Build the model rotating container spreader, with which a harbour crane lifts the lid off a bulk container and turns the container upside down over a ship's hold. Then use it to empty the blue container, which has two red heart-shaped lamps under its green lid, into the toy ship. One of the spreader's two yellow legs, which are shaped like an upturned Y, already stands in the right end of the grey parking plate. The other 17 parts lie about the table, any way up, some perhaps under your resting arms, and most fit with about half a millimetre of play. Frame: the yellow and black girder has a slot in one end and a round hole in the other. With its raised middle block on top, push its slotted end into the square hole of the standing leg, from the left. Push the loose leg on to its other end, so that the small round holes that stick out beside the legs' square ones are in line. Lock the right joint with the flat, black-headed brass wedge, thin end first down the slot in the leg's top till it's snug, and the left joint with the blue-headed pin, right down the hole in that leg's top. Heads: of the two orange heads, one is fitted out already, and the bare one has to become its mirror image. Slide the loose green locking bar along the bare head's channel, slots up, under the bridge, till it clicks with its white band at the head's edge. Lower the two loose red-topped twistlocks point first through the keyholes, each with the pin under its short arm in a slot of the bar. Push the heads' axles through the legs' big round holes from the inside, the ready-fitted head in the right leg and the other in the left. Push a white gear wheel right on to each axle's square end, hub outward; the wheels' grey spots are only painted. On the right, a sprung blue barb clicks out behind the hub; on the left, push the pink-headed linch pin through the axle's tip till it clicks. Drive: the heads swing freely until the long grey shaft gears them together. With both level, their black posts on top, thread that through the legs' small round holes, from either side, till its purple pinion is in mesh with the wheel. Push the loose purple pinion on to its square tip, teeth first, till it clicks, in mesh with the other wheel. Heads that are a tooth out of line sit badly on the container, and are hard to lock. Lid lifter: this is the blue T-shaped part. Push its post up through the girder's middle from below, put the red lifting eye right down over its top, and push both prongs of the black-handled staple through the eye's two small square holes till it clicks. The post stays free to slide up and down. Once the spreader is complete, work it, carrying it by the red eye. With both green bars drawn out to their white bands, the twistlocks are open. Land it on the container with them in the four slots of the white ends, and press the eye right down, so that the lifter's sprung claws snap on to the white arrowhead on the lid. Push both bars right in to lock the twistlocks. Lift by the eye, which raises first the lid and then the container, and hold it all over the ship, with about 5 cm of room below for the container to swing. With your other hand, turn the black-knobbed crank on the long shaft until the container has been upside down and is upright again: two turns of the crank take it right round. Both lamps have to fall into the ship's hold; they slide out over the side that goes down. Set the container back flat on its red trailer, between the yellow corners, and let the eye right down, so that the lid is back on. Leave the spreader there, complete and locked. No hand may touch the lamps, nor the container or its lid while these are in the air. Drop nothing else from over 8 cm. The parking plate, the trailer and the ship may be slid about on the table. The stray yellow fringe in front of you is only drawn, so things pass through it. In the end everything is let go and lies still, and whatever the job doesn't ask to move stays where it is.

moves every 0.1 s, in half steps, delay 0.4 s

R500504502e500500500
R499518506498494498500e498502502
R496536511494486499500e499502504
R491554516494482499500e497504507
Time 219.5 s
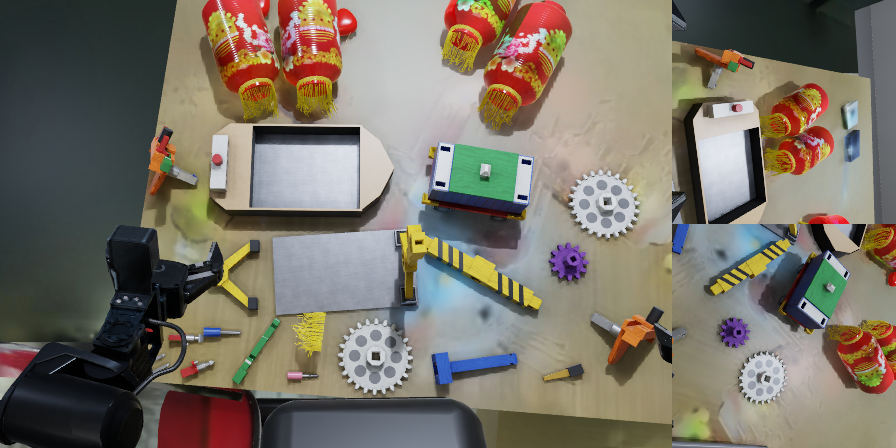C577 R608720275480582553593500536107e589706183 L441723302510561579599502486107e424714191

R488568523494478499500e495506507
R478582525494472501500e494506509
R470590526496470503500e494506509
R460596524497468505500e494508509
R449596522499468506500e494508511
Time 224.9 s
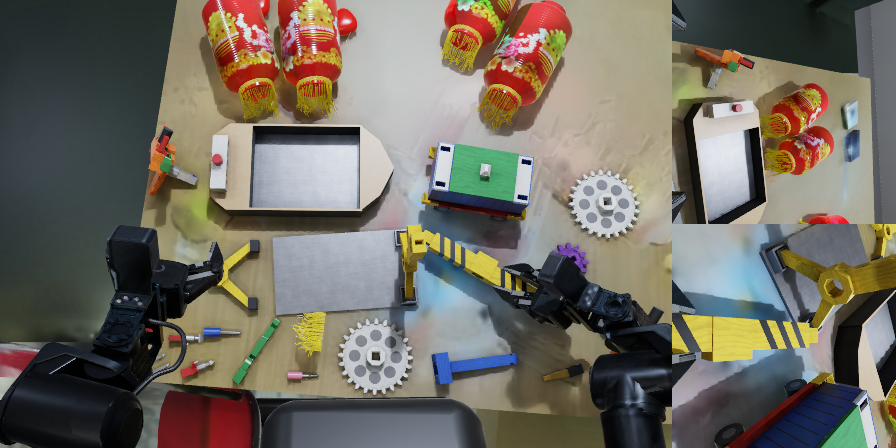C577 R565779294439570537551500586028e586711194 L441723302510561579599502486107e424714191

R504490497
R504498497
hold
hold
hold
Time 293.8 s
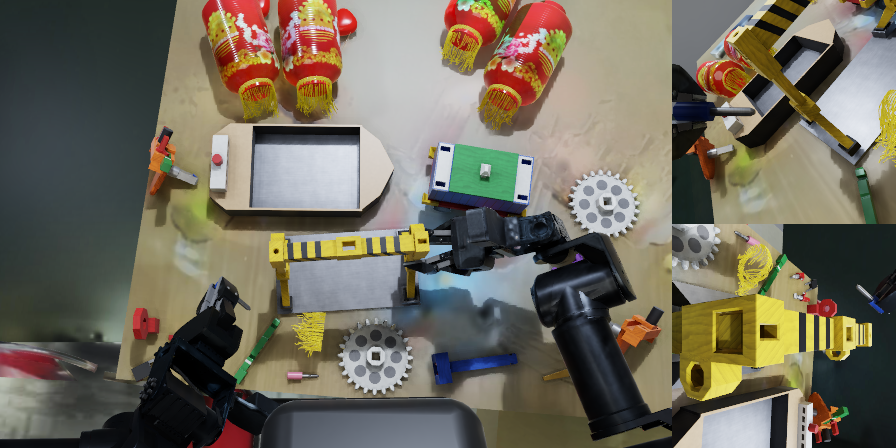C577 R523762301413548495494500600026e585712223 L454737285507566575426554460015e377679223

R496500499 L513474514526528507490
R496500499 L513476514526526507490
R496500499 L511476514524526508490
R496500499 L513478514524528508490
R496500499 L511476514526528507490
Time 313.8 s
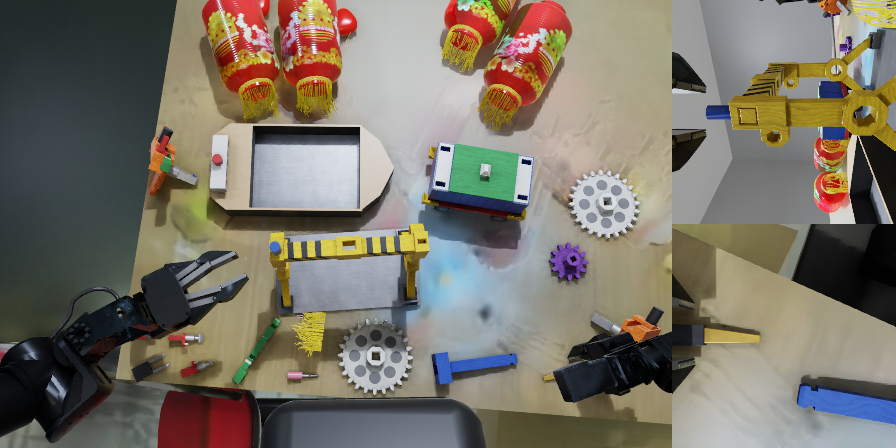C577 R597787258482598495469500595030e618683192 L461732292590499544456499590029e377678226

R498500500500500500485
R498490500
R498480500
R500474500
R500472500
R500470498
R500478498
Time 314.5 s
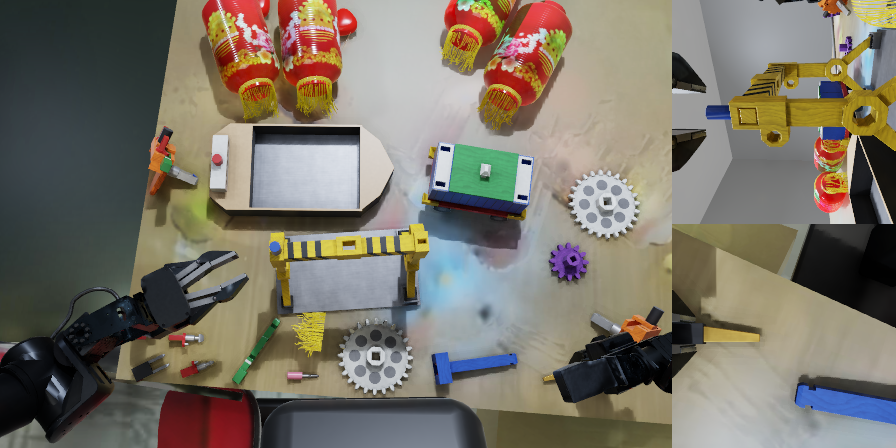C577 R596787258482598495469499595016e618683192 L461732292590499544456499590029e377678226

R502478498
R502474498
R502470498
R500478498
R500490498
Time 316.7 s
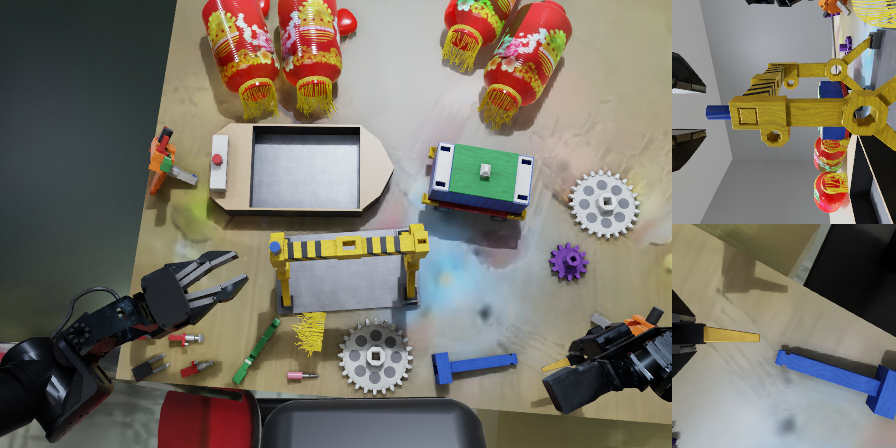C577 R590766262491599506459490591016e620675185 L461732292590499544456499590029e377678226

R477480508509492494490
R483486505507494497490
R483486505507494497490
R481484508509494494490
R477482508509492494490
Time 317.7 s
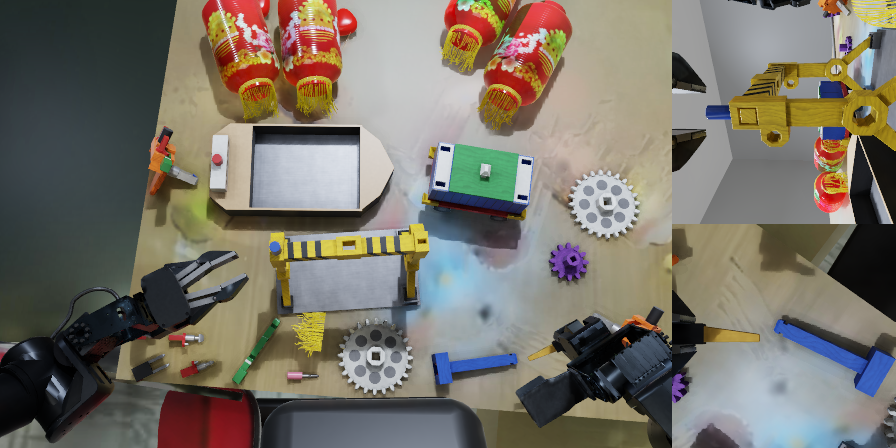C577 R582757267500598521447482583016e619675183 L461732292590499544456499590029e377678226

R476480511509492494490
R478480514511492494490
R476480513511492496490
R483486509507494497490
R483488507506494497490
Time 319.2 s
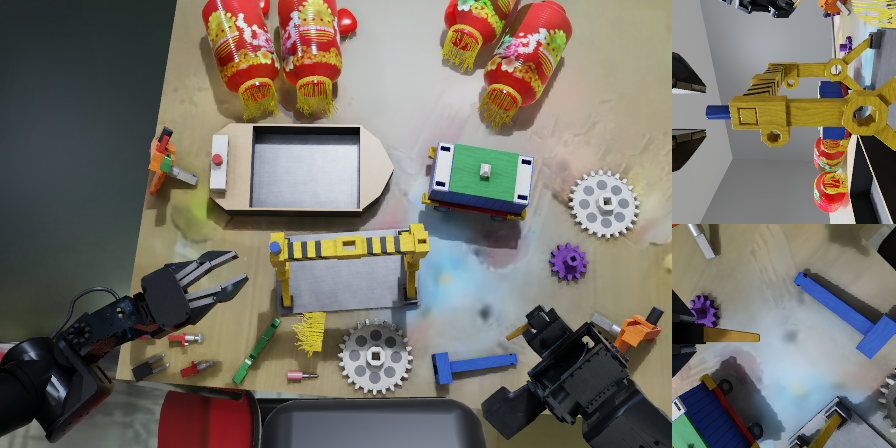C577 R570745275508589544430474566016e618679185 L461732292590499544456499590029e377678226

R476482513511490496490
R476482513511490494490
R476482515511492494490
R474480515511492494490
R476482515511492494490
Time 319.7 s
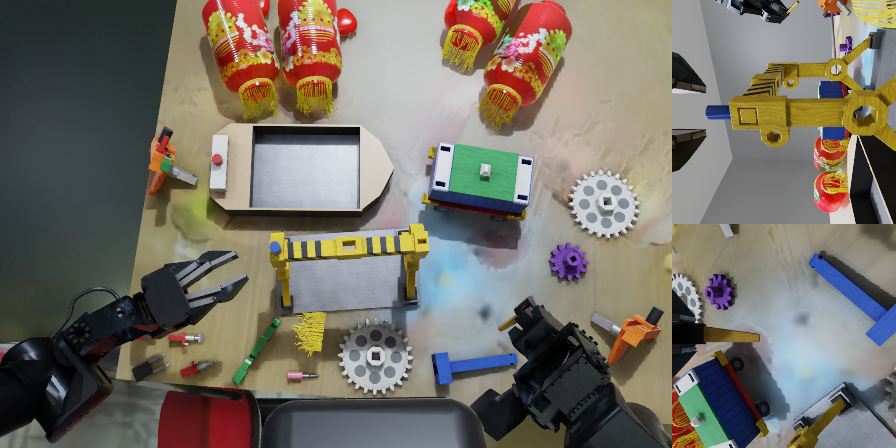C577 R565740278510584553424473559016e617682187 L461732292590499544456499590029e377678226

R476482513511492494490
R476482513511492494490
R476482515511490494490
R476482515511490494490
R478482512509492494490
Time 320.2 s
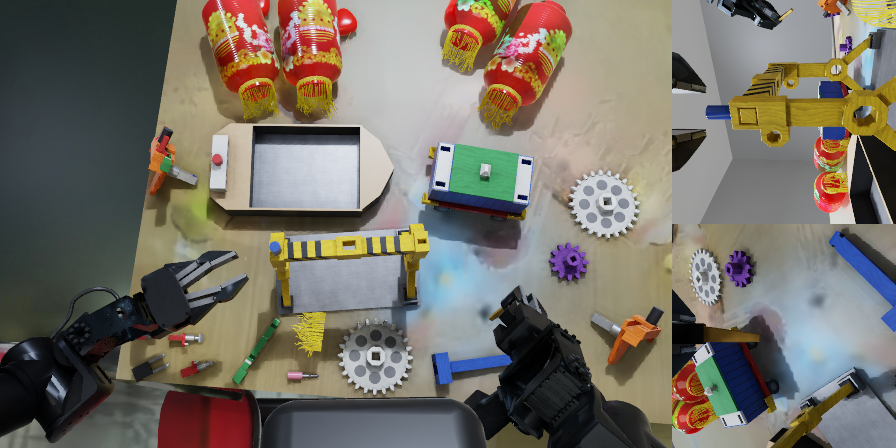C577 R560736282512578562418473550016e615685188 L461732292590499544456499590029e377678226

R476482513509492496490
R476482515511492494490
R474482515513490493490
R474482515513490493490
R478484512509492494490
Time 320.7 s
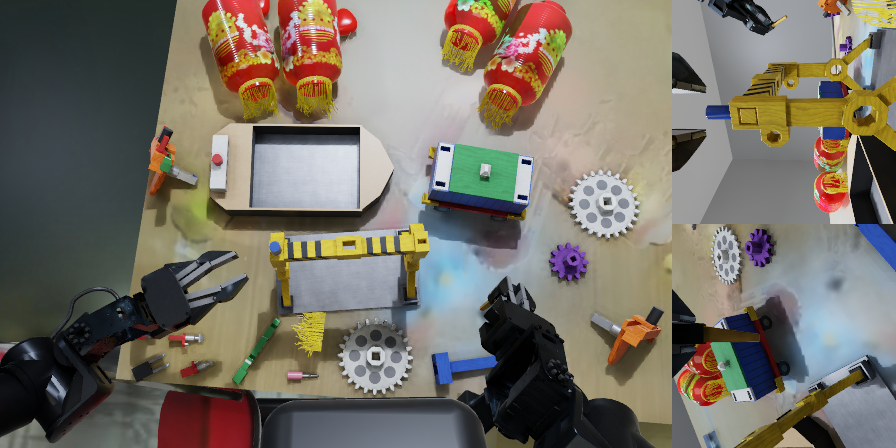C577 R555732284511572568413474542016e613688190 L461732292590499544456499590029e377678226

R476484513509492494490
R476482515511492494490
R474482515513490493490
R474482515513490493490
R478486512509492496490
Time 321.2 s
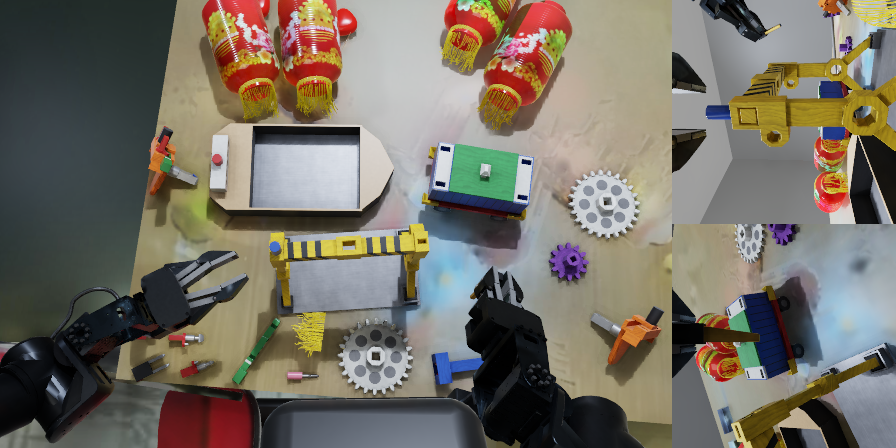C577 R550727288510564576408477532016e611692192 L461732292590499544456499590029e377678226

R478486512509492496490
R476486515511490492490
R474486515511490492490
R475484517513490493490
R480486512511492494490
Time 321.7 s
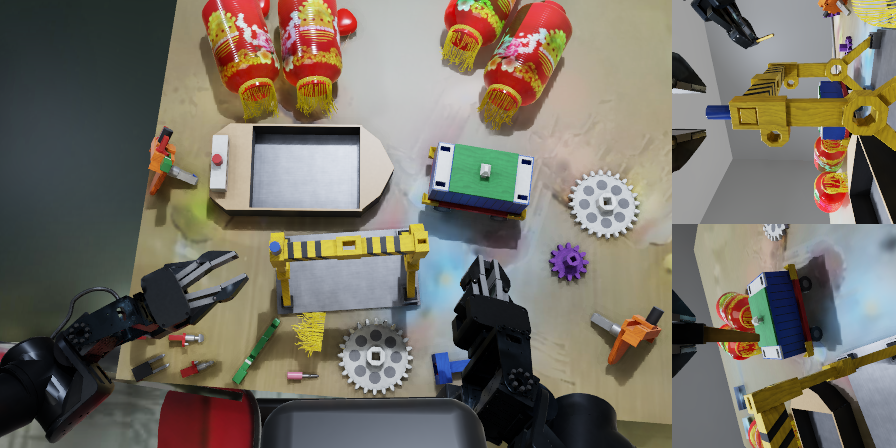C577 R545723291508555583405479523016e609695194 L461732292590499544456499590029e377678226

R480490510509492494490
R476488513511492494490e498508523
R474486515511492494490e497508525
R475484517513490491490
R480488514509492494490
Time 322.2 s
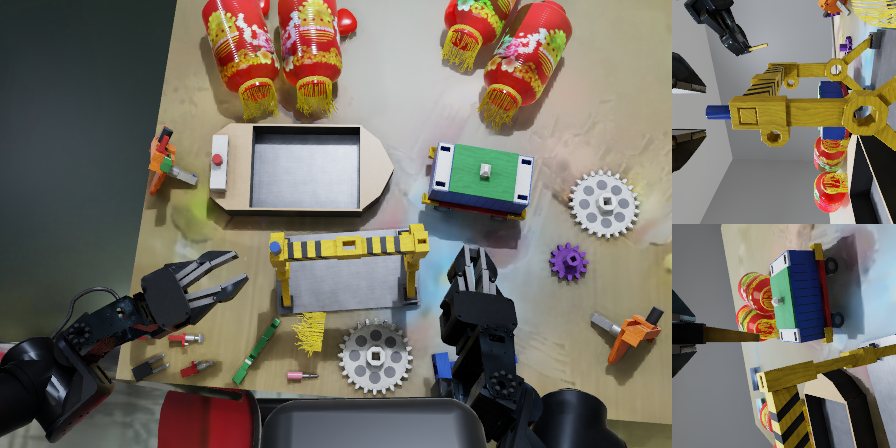C577 R539720294505547588402484514016e607697197 L461732292590499544456499590029e377678226

R480490512509492494490
R478488512511492494490
R478490512509492494490
R480490512509492494490
R482490512509494494490
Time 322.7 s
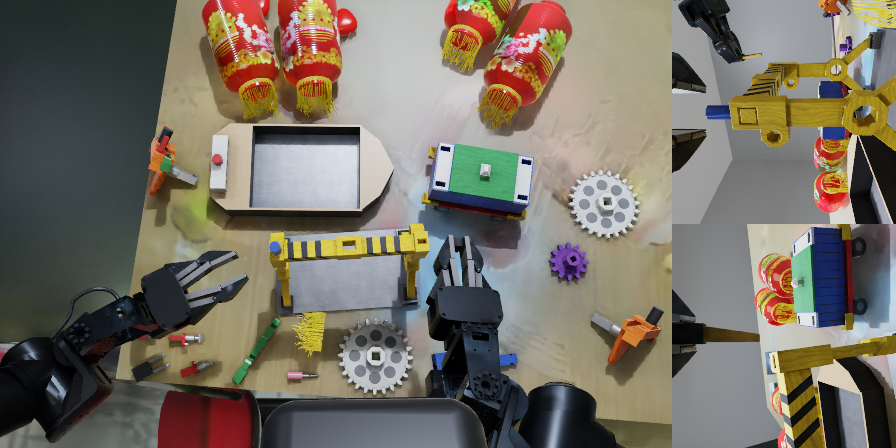C577 R534716297501538592401489506016e607699201 L461732292590499544456499590029e377678226

R483494509507494495490
R483496509507494495490
R485498509507494495490
R485498507506494497490
R491498504
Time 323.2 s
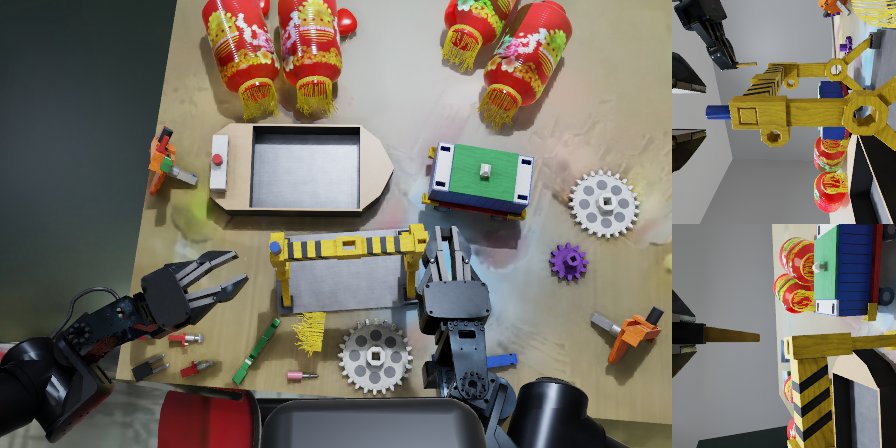C577 R530714300497531595400494499016e605700204 L461732292590499544456499590029e377678226

R494502503
R494506503502498500490
R494508503
R494510503502498498490
R494508503
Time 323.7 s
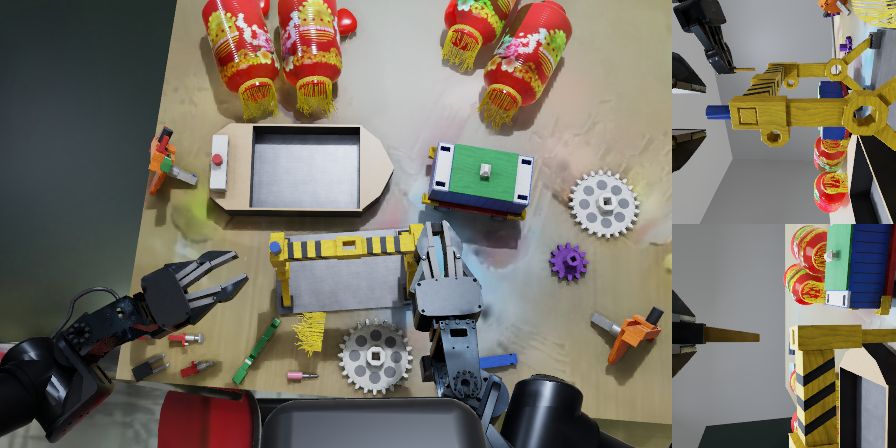C577 R527714301494527596400497495016e605701206 L461732292590499544456499590029e377678226

R496504501
R498502500
R498504500
R498508500
R498508500
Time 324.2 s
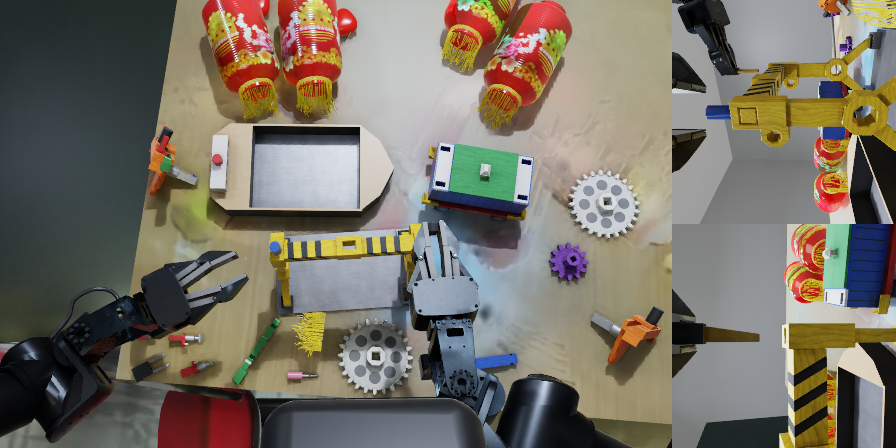C577 R527715302494526596400498494016e604701206 L461732292590499544456499590029e377678226

R498508498
R498508498
R498508498
R498508498
R498508498
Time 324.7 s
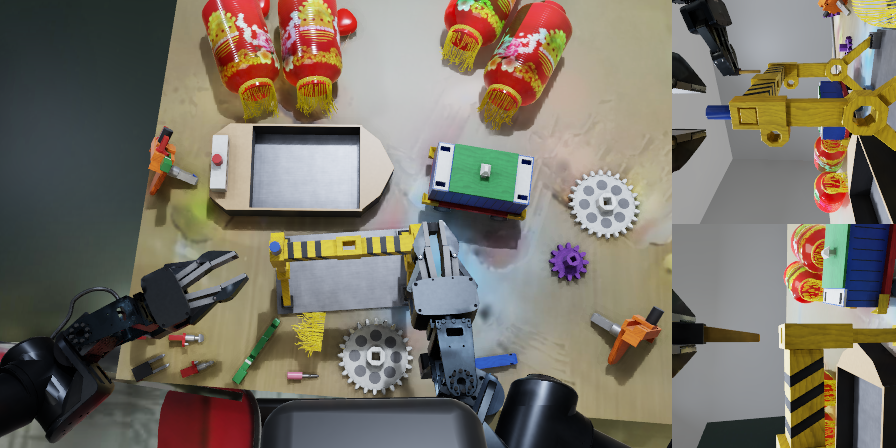C577 R527716302494526596400498494016e604701206 L461732292590499544456499590029e377678226

R496510499
R496508501
R498504498
hold
hold
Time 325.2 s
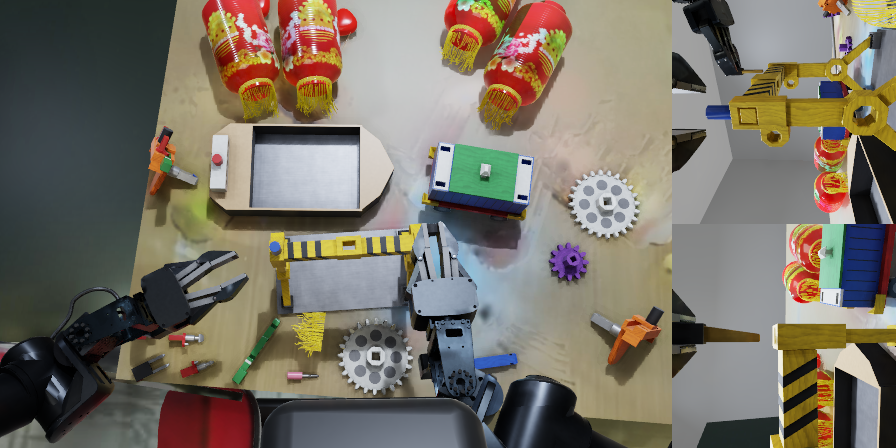C577 R527718302494526596400498494016e604701205 L461732292590499544456499590029e377678226

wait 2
R498504500502500500490
R498506498
R498510498
R498508498502500500490
R500506500
R500508498
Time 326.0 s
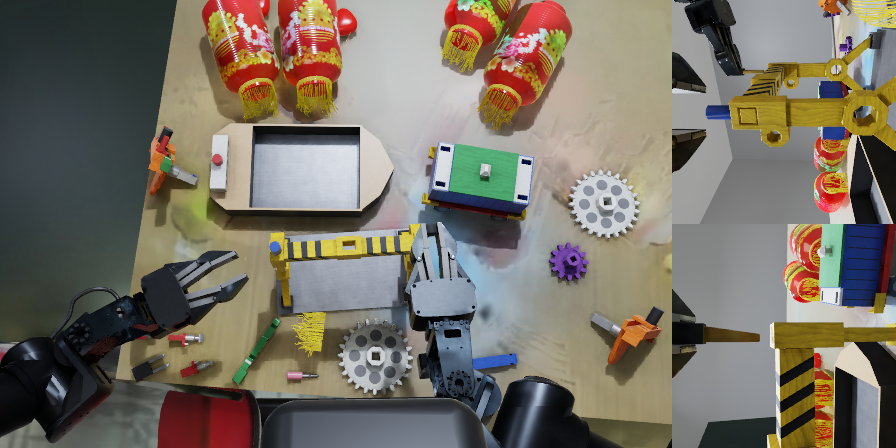C577 R526718302494525597400498494016e604702205 L461732292590499544456499590029e377678226

R498506500
R498508500
R500508500
R500508500
R500506500
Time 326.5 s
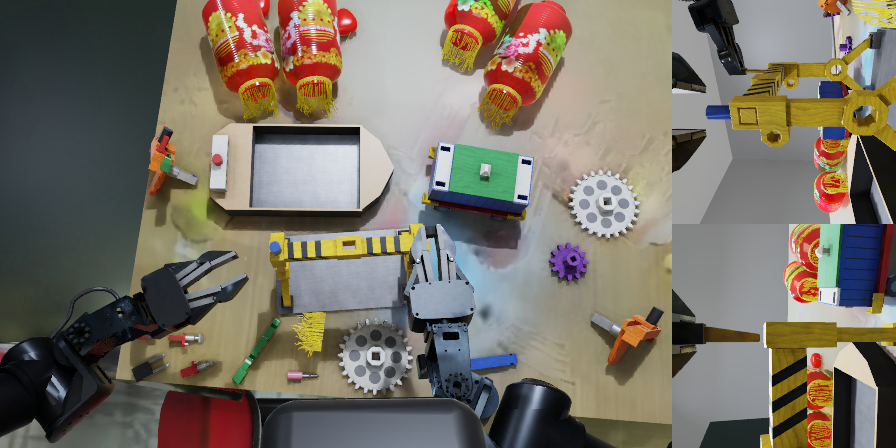C577 R526720302494524597400499494016e604702204 L461732292590499544456499590029e377678226

R500506500
R498506500
R498506500
hold
hold
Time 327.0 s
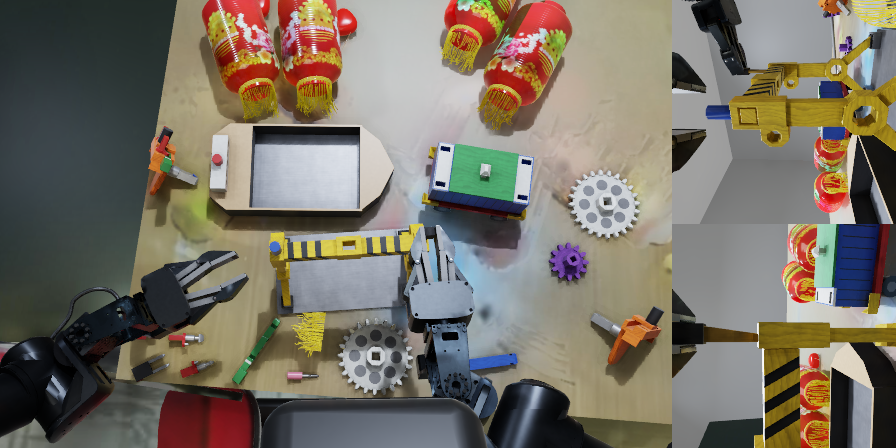C577 R526721302494524597400499494016e603702204 L461732292590499544456499590029e377678226

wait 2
R500502500
R500504500498498500490
R500510500
R502514500
R502514500
R500514500
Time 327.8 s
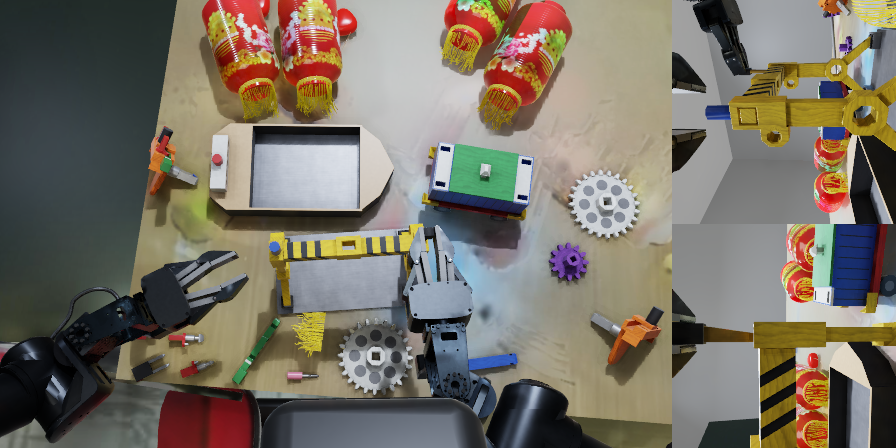C577 R526722302493524597400499493016e603702204 L461732292590499544456499590029e377678226

R500514500
R500514500
R500510500
R500510500
R500510500
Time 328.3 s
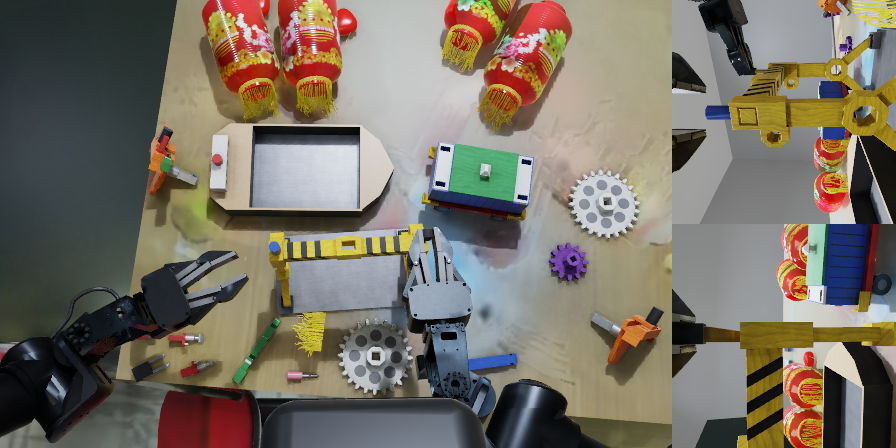C577 R526725302493524597400499493016e603702204 L461732292590499544456499590029e377678226

R500510498
R500508498
R500508500
R500506500
R500506500
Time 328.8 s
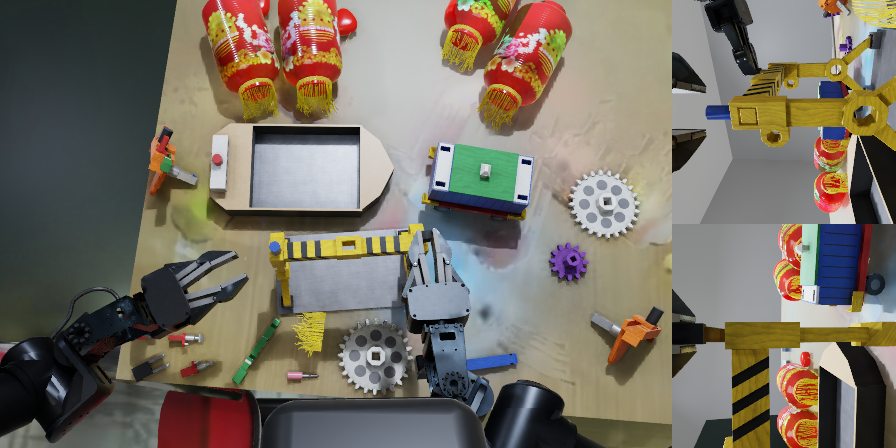C577 R526727302493524597400499493016e602703203 L461732292590499544456499590029e377678226

R500506500
R500506500
R500506498
R500508498
R500510498
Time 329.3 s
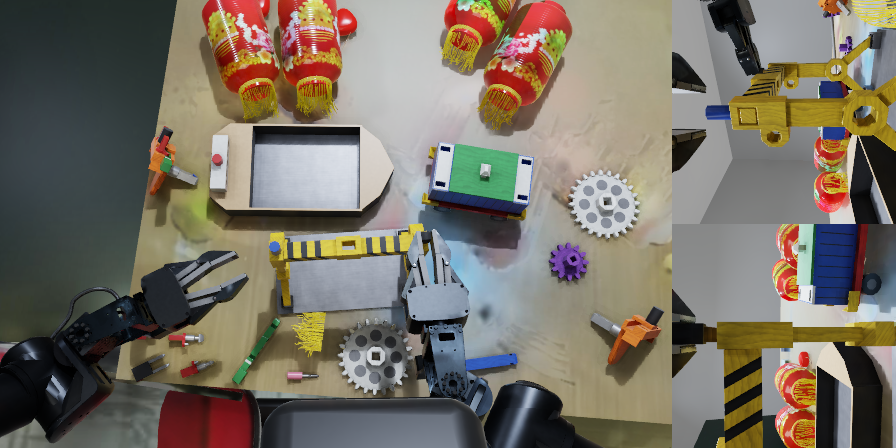C577 R526729302493524597400499493016e602703203 L461732292590499544456499590029e377678226

R500512500
R502514498
R502516498
R502516498
R501516496
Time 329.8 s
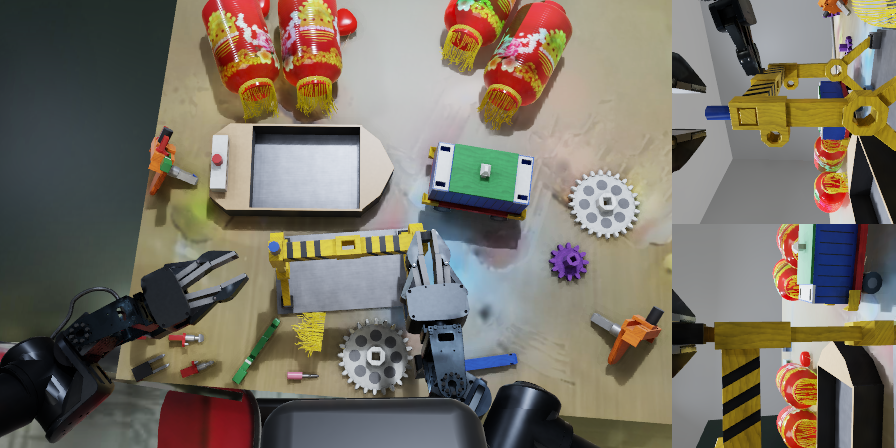C577 R526729302493523597400498493016e602703203 L461732292590499544456499590029e377678226

R501516496
R501516496
R501516496
R501516496
R501516496
R501516496
R501516496
R501516496
R501516496
R501516496
R501516496
R501516496
R499518496495500495490
R499518496495500495490
R500518498493498495490
R502518498495498495490
R502520498
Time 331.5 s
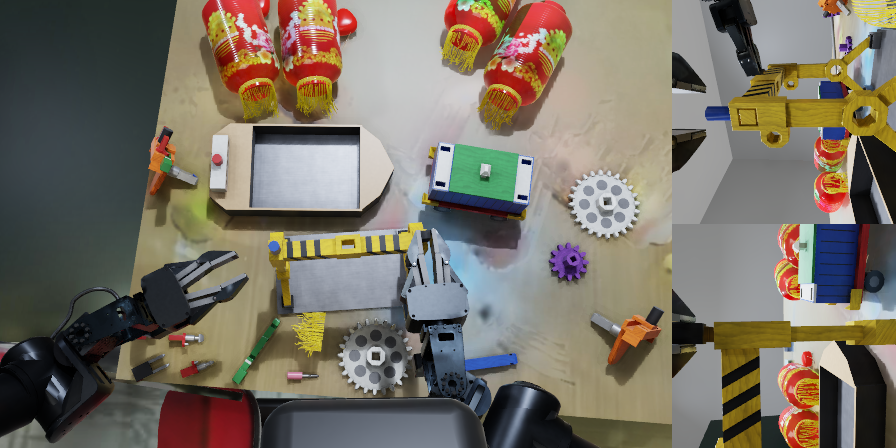C577 R526729302493523597400498493016e601703203 L461732292590499544456499590029e377678226

R502522498
R502522498
R501522496
R501520496
R501520496
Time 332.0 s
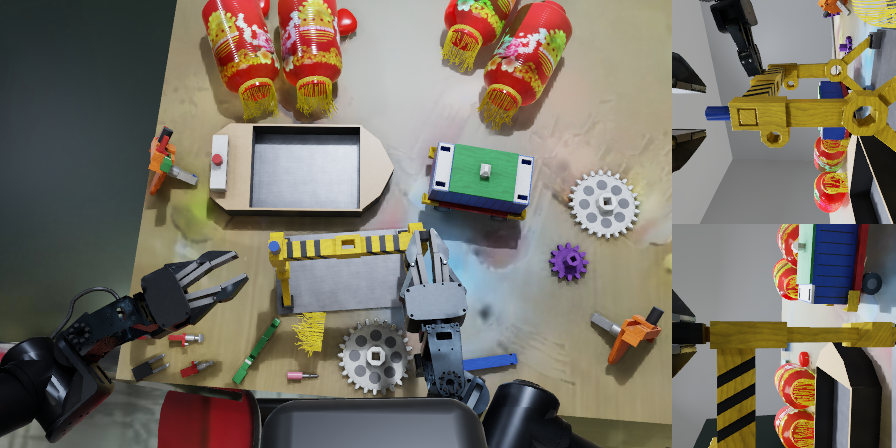C577 R526729302493523597400500493016e601703203 L461732292590499544456499590029e377678226

R501522496
R501522496
R501520496
R501520496
R501522496
R501522496
R503520493
R503522493
R501522494
R501520494
R501514496496500499490 L498488502497498496500
R500508498498500500490 L496476503497498494500
R500502500500500500490 L496470503497498493500
L496480503
R500504500500500498516 L493484507492494489500
R500504500500500500516 L486482513484488479500
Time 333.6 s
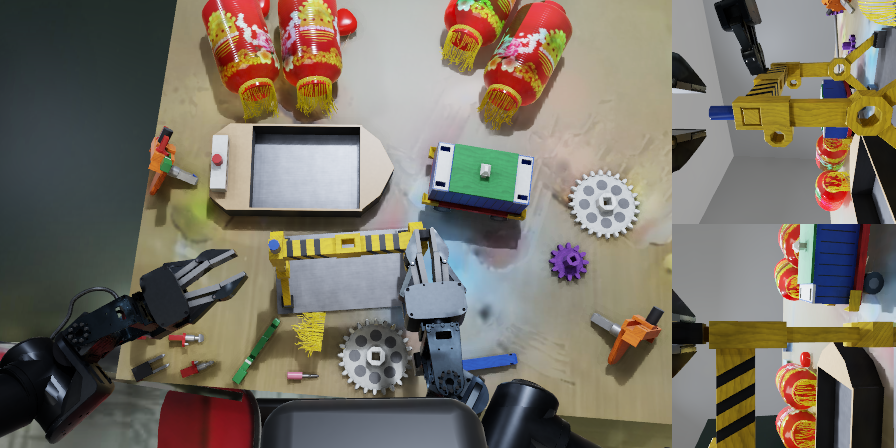C577 R526729303493523597400500493016e601704203 L461731292590498545455501590029e377678225

R500504500500500500513 L491486504486490482500
R502498487 L491492504486490482500
R501494475 L484488511483486475500
R502494469 L489492508485488476500
R502494469 L494498503488492482500
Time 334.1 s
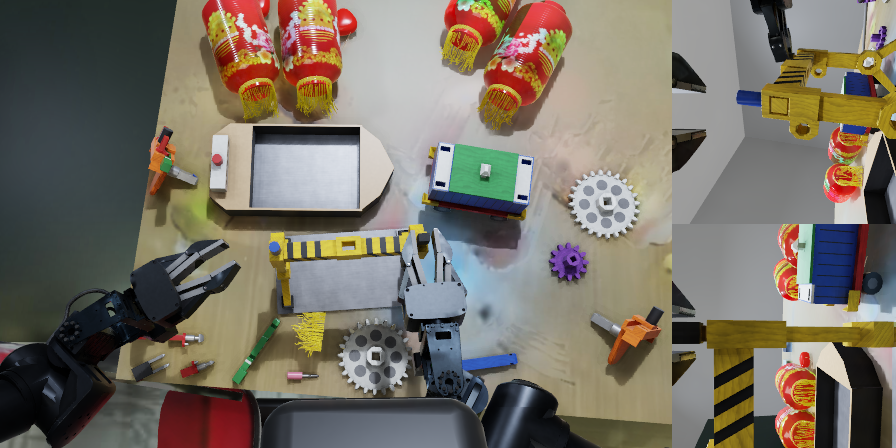C577 R526730303493523597400500493028e601704203 L459725295586492550451513586029e376676224

R502496469 L493500505489492484500
R503498473 L494500503489492486500
R503496473 L496500503489494486500
R503494471 L493500505489494484500
R502494469 L493500505489492484500
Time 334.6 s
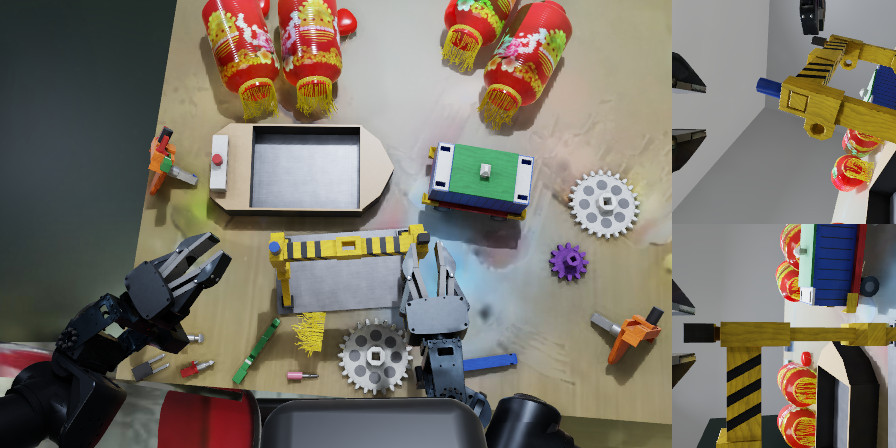C577 R526728297493522597400500493029e603702201 L455723298578484561446532578029e376678223

R503498473 L494500503491492487500
R501500485 L491502508488490480500
R501500496 L486504513483486473500
L486504513482484471500
L486504513482484471500
